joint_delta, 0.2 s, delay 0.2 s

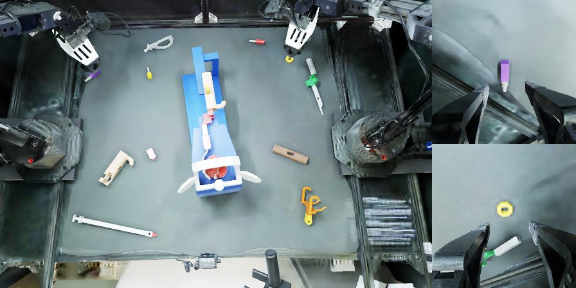R joints -58 10 23 1 56 -30, 300 -274 58, 0 1 -100, 89 -46 0, 46. L joints 65 -3 40 1 53 19, 249 358 54, -1 0 -100, -72 -70 1, 43. Camera -198 -18 812, 25 -1 -97, -2 -100 1

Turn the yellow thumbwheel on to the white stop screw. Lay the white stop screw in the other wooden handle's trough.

R505517521496463512499 L501508521502462514491
